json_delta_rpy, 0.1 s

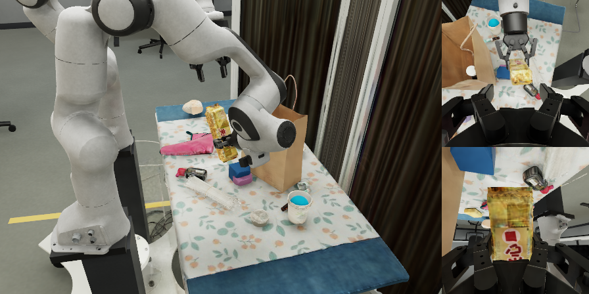R 393 -76 189, -33 80 -50, -92 -40 -3, 51. L 373 12 375, 11 -40 -91, -95 -31 2, 70. Camera 200 -1069 818, 15 82 -55, 98 -18 0

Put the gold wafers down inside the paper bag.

{"right": {"position": {"x": 1.3, "y": 2.7, "z": 3.1}, "rotation": {"roll": 0.7, "pitch": 0.6, "yaw": -0.4}}, "left": {"position": {"x": 1.1, "y": 0.6, "z": -0.9}, "rotation": {"roll": -0.1, "pitch": -0.1, "yaw": 0.2}, "grip": 0.83}}
